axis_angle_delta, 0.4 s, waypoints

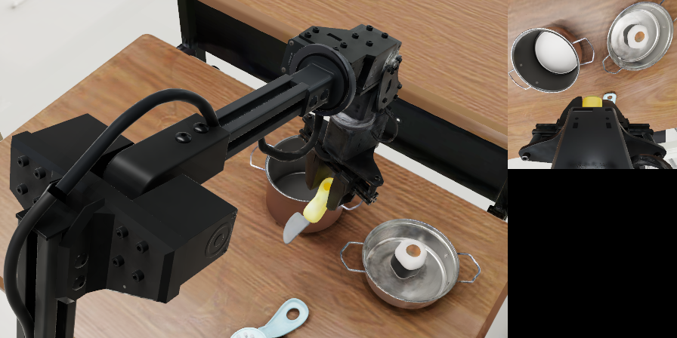R 358 3 128, -12 4 -99, -29 -96 0, 22. Camera 24 -156 613, 50 37 -78, 60 -80 0

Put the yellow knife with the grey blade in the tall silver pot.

position: 3.8 3.9 1.7; rotation: -0.28 -0.95 0.10 18.2; gripper: 0.8
